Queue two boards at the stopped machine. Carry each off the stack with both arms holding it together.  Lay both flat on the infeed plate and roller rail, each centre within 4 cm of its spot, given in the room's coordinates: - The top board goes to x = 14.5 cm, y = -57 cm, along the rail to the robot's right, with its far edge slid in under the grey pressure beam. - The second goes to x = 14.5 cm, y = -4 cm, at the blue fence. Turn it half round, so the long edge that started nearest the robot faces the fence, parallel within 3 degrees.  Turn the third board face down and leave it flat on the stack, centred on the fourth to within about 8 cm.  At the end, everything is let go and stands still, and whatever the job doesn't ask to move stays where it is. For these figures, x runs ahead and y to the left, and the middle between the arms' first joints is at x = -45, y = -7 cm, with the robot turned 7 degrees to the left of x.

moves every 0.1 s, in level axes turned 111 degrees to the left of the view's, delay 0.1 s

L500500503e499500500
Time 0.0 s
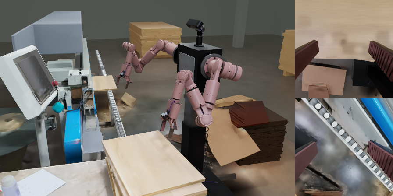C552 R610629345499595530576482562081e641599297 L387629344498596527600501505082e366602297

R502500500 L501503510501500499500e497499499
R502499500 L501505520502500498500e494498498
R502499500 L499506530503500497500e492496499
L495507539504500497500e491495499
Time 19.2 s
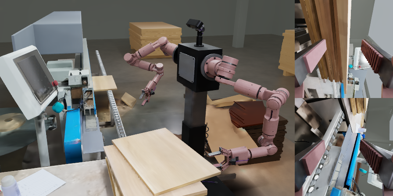C552 R541638325442544568473410535061e630580314 L338645308519509598502400509062e325573228

R487501496502498502493 L502501509502500499491
R487502496501498502495 L502501509502500499493
R487502496502498501500 L502501508
R486502496502498501500 L501501508502500500500
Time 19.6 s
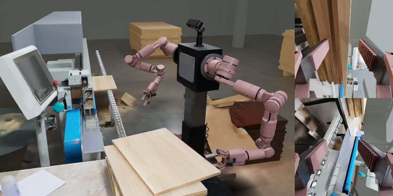C552 R536638324439541568474409531054e626583314 L339646311519507598501400506053e326576229

R486502496501498502500 L501501509
R487501496502498502500 L502501509502500500500
R488501496 L502500508
R488502496501499501500 L502500508501500499491
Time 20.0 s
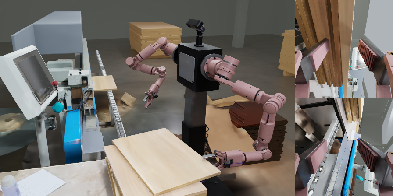C552 R530639322436537567476407528054e623586313 L339646315519504598501400504053e327579230

R486501496502498502500 L502500508501500499491
R486501496502498502500 L502500509502500500494
R486502496501498502500 L502500509
R486502495501498502500 L502500509
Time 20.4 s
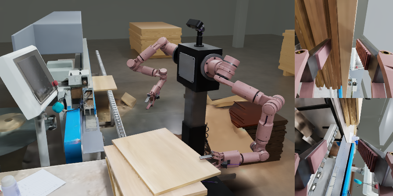C552 R524639321433534566477406525054e619589312 L340646318519502598500400502045e327580232

R487501496502498502500 L502500509501500500500
R486502496502498502500 L502499509
R487502496 L501499508501500500500
R493501497 L501500504501500500460
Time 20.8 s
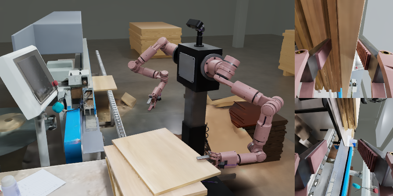C552 R518640319431531565479405522054e616592311 L341646321519501598500400501045e327581233

R498500499 L501500502501500500460
L500500501500500500467
L500500500500500500486
L500501500500500500486
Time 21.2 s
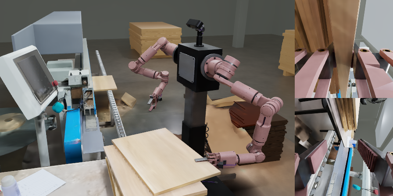C552 R517640319430530565479405522054e615593310 L341645323519499598500400499015e327582233

L500501500500500500486
R495500498501498501494 L504500499
R489501497502498502494 L508500498
R486501496502498502500 L508500498
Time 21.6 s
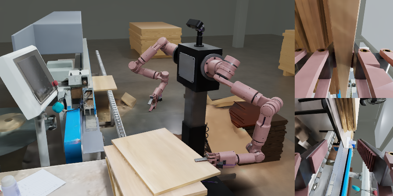C552 R516640318429529565480404521051e615593310 L341645323519499598500400499015e327582233

R486501495 L509499498500499500490
R486501496501498502500 L509499497
R486501496502498502500 L509499497
R487502496502498502500 L509499498
